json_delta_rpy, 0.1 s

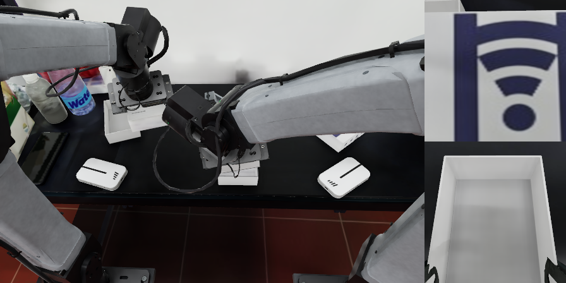R 266 -25 76, 61 -15 -78, 5 -97 23, 81. L 378 189 100, 45 15 -88, 30 -95 -1, 86. Camera -94 -8 519, 65 6 -76, 4 -100 -4

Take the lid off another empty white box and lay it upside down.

{"right": {"position": {"x": 1.4, "y": 1.0, "z": -1.3}, "rotation": {"roll": 0.3, "pitch": -0.8, "yaw": 0.2}, "grip": 0.72}, "left": {"grip": 0.81}}
